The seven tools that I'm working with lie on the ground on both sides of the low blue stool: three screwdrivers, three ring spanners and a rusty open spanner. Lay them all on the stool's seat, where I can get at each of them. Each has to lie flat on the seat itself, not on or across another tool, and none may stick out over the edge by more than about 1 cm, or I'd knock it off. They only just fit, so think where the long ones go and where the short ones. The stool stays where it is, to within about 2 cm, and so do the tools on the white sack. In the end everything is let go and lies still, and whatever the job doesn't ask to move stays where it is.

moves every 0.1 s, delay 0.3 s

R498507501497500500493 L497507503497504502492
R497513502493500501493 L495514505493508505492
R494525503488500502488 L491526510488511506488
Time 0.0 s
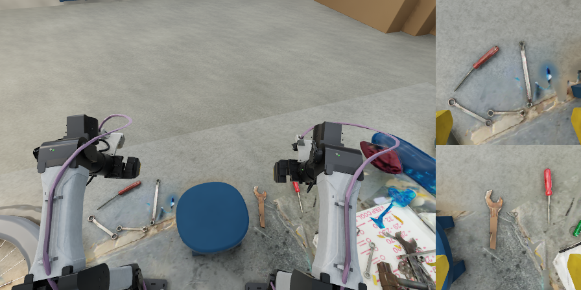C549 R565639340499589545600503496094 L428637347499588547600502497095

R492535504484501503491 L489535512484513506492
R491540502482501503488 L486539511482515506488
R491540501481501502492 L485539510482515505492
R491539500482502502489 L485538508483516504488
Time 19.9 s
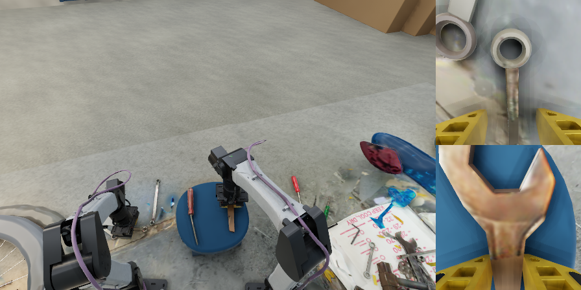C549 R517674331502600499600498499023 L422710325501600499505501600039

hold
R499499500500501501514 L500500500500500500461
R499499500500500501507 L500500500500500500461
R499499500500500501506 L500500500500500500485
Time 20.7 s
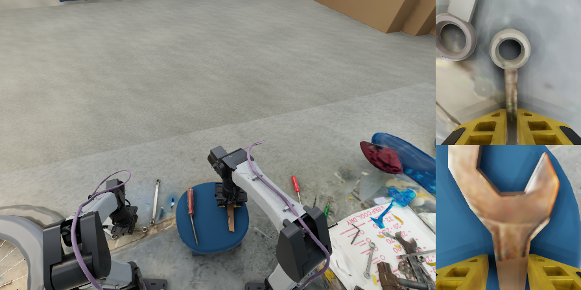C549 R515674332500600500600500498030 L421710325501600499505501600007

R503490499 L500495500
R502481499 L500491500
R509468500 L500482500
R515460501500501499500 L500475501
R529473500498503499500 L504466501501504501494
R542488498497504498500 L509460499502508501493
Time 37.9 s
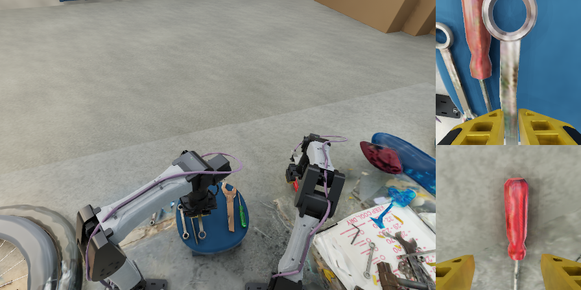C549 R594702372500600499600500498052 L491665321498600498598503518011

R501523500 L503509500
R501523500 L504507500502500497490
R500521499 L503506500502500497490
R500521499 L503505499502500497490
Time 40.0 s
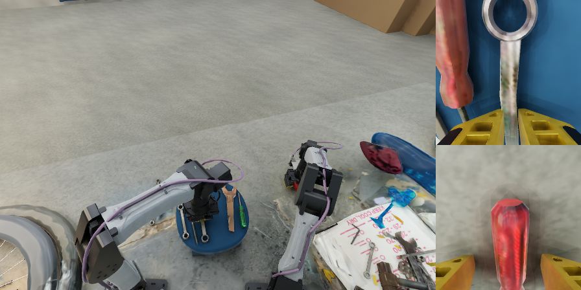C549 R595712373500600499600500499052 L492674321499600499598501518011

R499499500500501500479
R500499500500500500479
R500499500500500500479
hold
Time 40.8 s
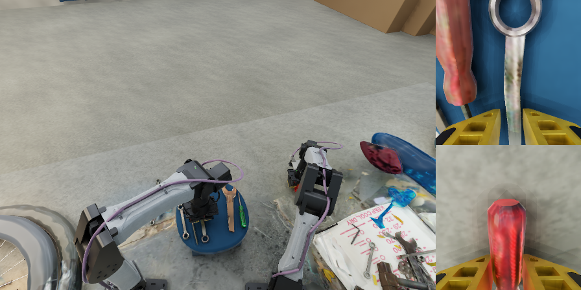C549 R595712373500600499600500499021 L492673320499600498598502518018

R475445493502499499490 L485478507498500502504
R468441494504498499490 L478492510497501503500
R466446493504497499490 L473504511496501505500
R465455488 L474505513497502503500
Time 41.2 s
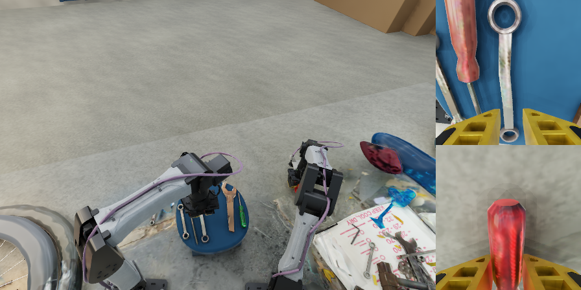C549 R593707370499600495600501498021 L492662322503600502598497518019

R465462485500499500490 L476506513498503502500
R466464485 L476506513499503502500
R465462485501499500490 L476505512499504501508
R465459485502499499490 L476503513500504501508
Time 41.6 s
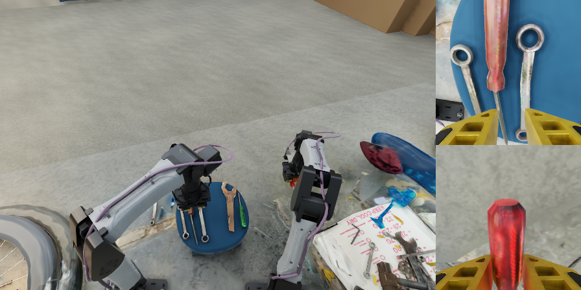C549 R584694369500600499600500502021 L486662326501600500598500519021

R467460485502499499490 L476503513500503500505
R467460484501499500490 L476503513500503500505
R467462484501499500490 L476504514500504501500
R469463485 L478504513500504500500
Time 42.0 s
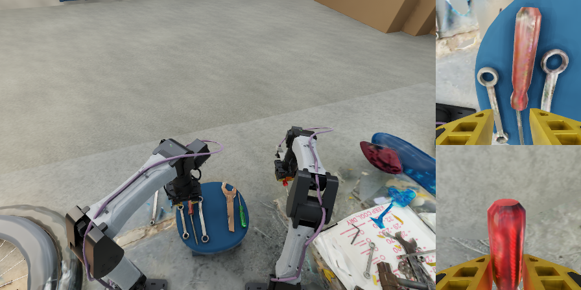C549 R571684365500600499600500505021 L478663331500600498598501518029

R466460486503499499490 L476507515500504500500
R465458486504499499490 L473510517500504500500
R474465489504499499490 L479510514500504500500
R474467488504499499490 L480513516501504500508
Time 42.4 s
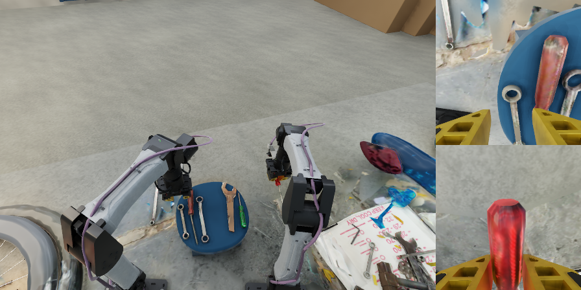C549 R561678361500600496600501507021 L470663335500600498598501517033

R472470487504500500490 L479516519501504500508
R465470485505499500490 L475522522501504500506
R460469484505498500490 L473525523501503500500
R459472484506498500490 L475531523500504500500
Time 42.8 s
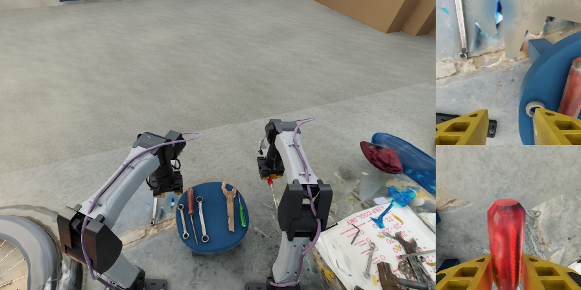C549 R552671358500600496600501510021 L463665339500600498599501516040

R460476483505499500490 L477534523500505500500
R460480484505500501490 L479536523501505500500
R461483483504500501490 L481537522501505500500
R461485482504500501490 L481537521502504500500
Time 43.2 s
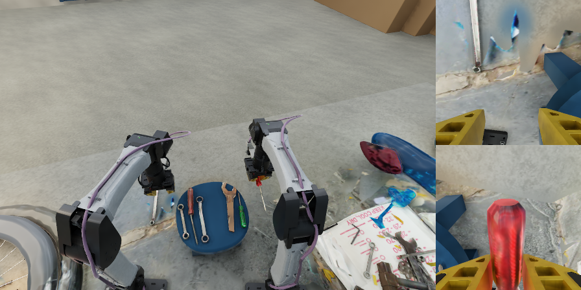C549 R540667354500600498599500514021 L455671343500600497599500516042

R461486482504500501490 L481538522502504500500
R461487481504500501490 L480539521502503500500
R462487482504500502490 L480539521502503500500
R462488482504500502490 L481540520502503500500
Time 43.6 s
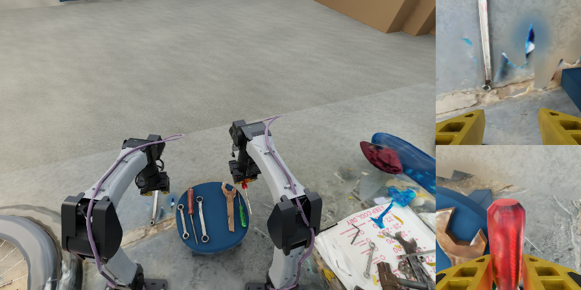C549 R526664349499600500598500518021 L449680347500600497599500513042

R462489483503500502490 L482540519502503500500
R474489489503501501490 L488530515502503500500
R480496493501502500490 L491529512502503500500
R484503496499503498490 L493528510502503500500
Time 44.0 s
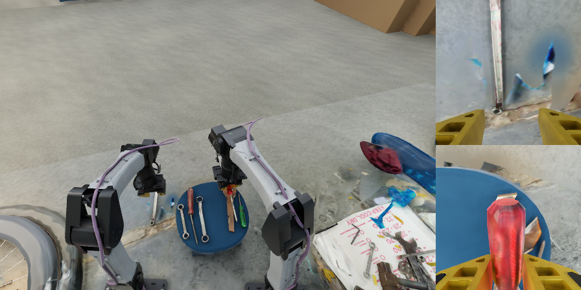C549 R513664343499600501598501522021 L443690352500600496599500512042

R487506497498502497490 L493526507
R490510498 L494527505
R496509501 L495526504
R500510502 L496525503
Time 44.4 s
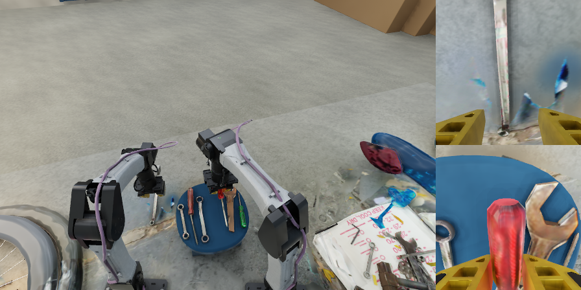C549 R506664340499600499598501521021 L441697354500600498600500509042

R500510502503501500490 L496524502
R499506503504500501490 L496521503
R498502505505500502490 L496520502
R498500505505500502490 L496519502
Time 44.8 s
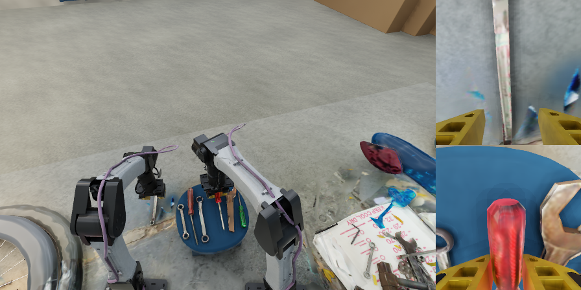C549 R505670339501600495598500521021 L440702355500600498600500508042

R499500504505500502490 L496520501
R499499503505500502490 L496519500
R499498503505500502490 L496516500
R499498503504500501490 L496513499
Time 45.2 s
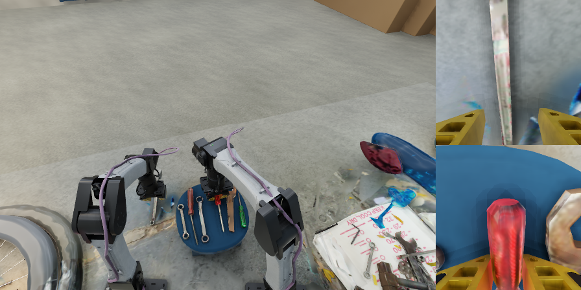C549 R504673339502600495598500520021 L440706355500600499600500508042

R499498502503500501490 L496511500
R499497503503500501490 L496510499
R499497502503500501490 L496510498
R499497502503500500490 L496511498
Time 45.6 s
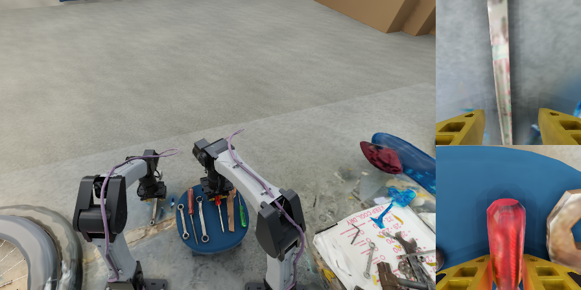C549 R504674339501600496598500520021 L440707355500600499600500508042

R499497502 L497509498
R499497502 L498506499
R500497502 L499502501
R500497502
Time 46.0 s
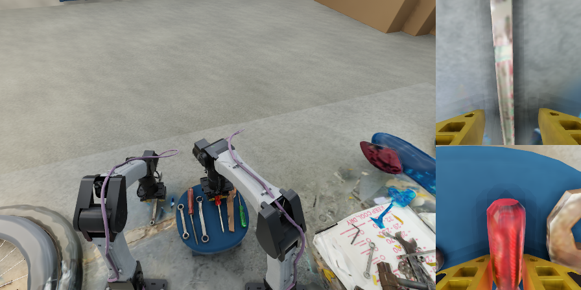C549 R504674339500600497598500520021 L440709355500600498600500509042

R500497501
R501497499
R501497498
R502497498
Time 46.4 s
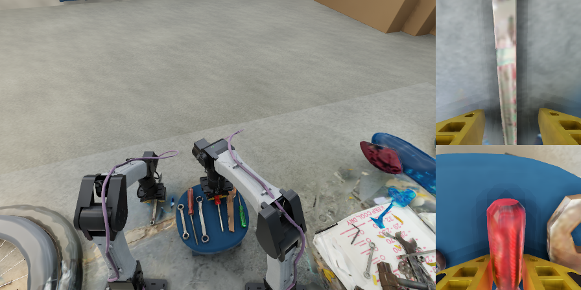C549 R504674340500600499598500520021 L439710355500600498600500508042

R501498499
R501499498
hold
hold
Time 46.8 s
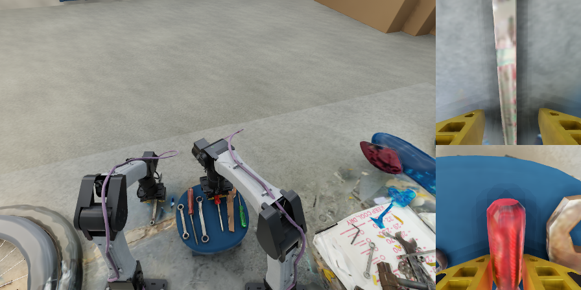C549 R504673340500600500598500520021 L439710355500600498600500508042

hold
hold
hold
hold
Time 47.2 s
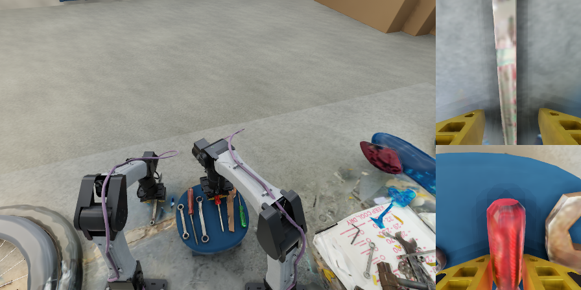C549 R504673339500600499598500520021 L439710355500600498600500508042

hold
R500500501500500501514 L500500500500500501460
R500500501500500501507 L500500500500500501460
R500500501500500501506 L500500500500500500480
L501499500500500500490
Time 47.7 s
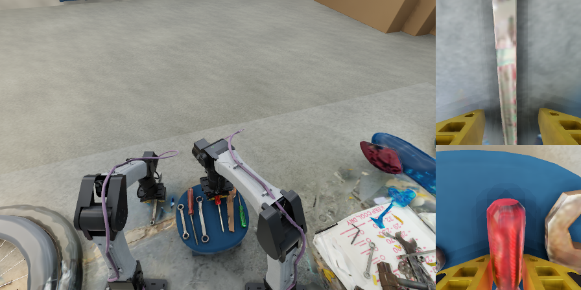C549 R504673339501600499598500520021 L439710355500600498600500508031

L501499500500500500490
L501499500500500500490
hold
R499493501 L501491500
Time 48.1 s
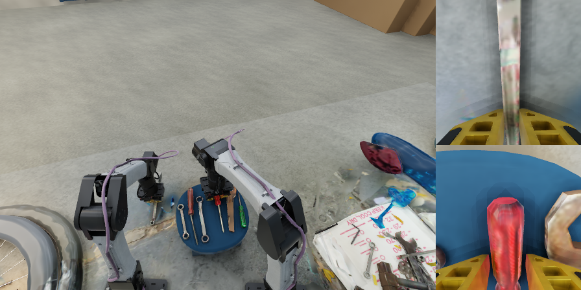C549 R504673339501600499598500520028 L439710355500600498600500508011

R499485501501499501500 L501482500
R503472501502499502500 L505463498
R509463499503499501500 L509445497501499500490
R518472497 L513437496503498500490
R526482496 L517436493504497500490
R530494495498499498500 L518443488502497500490
R522501496497499497500 L513460488500497500490
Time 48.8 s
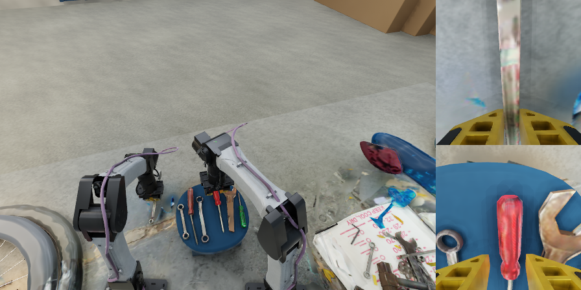C549 R504664341497600503598502520028 L440703355500600496600501508011

R521505496496498497505 L513461488500497500490
R522505497497498498505 L514458487500496500490
R526504497497498498500 L518450488502496500490
R521502498498498498500 L514457491503497499490
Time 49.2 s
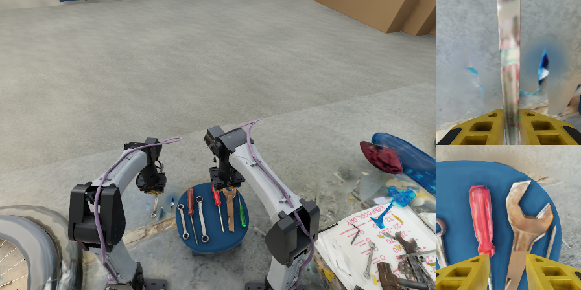C549 R512660341496600505598503519029 L445689353500600497600501509011

R520502498499497499500 L516460487503496499490
R523503497498497498500 L520462483502496500490
R526504497498497498500 L526460482502496500490
R532502500499498499507 L531460480503496499490
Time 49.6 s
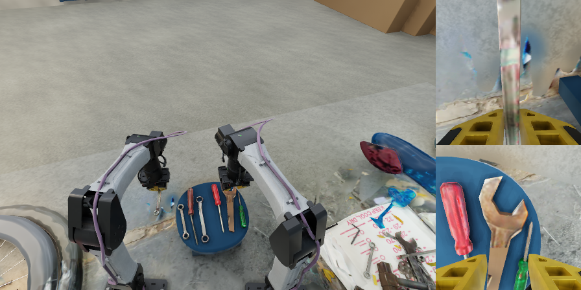C549 R519659341497600504598502518032 L450678352499600497599501510011

R536502499499497498507 L531464478503495499490
R539502499499497498507 L532471475503494499490
R540502499499496498500 L535476475503493499490
R540502498499496498500 L536479476504492498490
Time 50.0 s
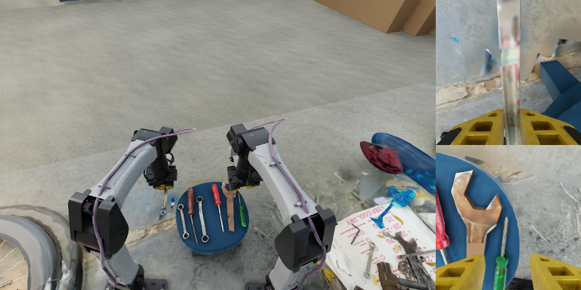C549 R529659341498600505598502518039 L461669347499600497599501511011

R540503498499495498500 L537481478504492497490
R539503498499495498500 L536482479505492497490
R539503499499495498500 L537482479505492496490
R539502499499495498500 L538483479505492496490
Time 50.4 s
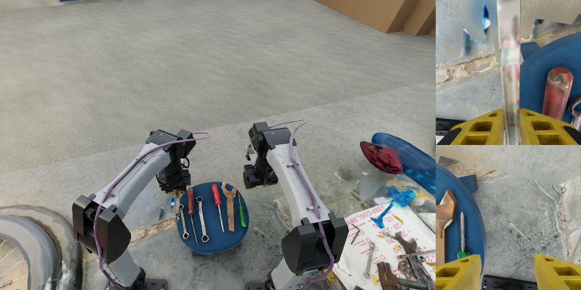C549 R542658342498600506599501516042 L473666339498600496599502512011

R539502500499495498500 L538483479505492496490
R539502500499495498500 L538486480503492496490
R538501501499495498500 L537490481502491497490
R526501502499495498500 L525494488501492498490
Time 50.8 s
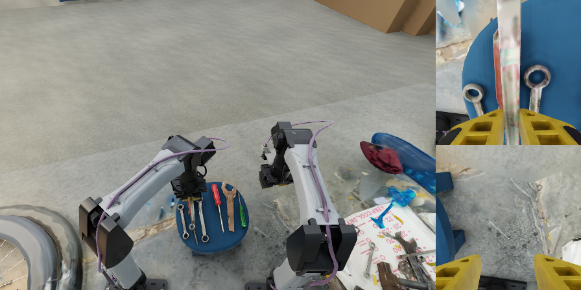C549 R556657342500600507599499516042 L486663332500600499599500515011

R523501503499495499500 L520504490499493501490
R522503503498495499500 L517508492498494502490
R519504503498496499500 L514507494498496502490
R512506503497497500500 L510509496
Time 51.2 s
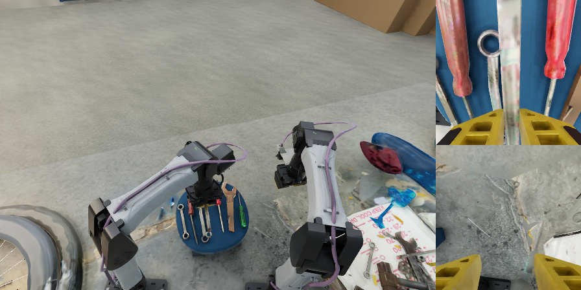C549 R566656341501600509599497516042 L496662327501600500598499518011

R504507503497497500500 L505508499501498499490
R501507504497497501500 L503509501502498498490
R501507504497498501500 L502510500502498498490
R501507504497498501500 L503507501502499497490
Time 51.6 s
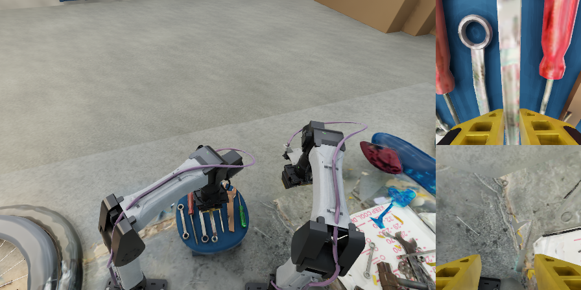C549 R571655341503599510598496518042 L499667326497600497598504521011

R501507504497499501500 L503504501503499496490
R501506503 L503502501503499496490
R500503501 L503502501503499496490
R500500500 L503499501503499496490
